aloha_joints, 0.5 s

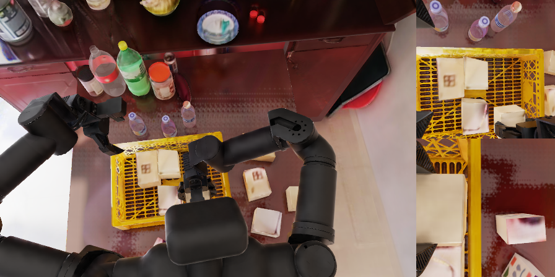R joints 88 -162 -61 -109 4 -3 63, 256 17 119, -17 1 -99, -3 100 1, 87. L joints 60 113 67 -114 39 39 -67, 433 238 332, 0 -34 -94, -100 0 0, 103. Camera 17 -20 1313, 37 -2 -93, -9 -100 -2
[1.041, 1.965, 1.164, -1.990, 0.675, 0.686, -1.164, 1.00, 1.531, -2.819, -1.073, -1.896, 0.063, -0.051, 1.105, 0.84]

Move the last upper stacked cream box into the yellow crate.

[1.041, 1.965, 1.164, -1.990, 0.675, 0.686, -1.164, 1.00, 1.631, -2.840, -1.063, -1.812, 0.138, -0.072, 1.088, 0.78]
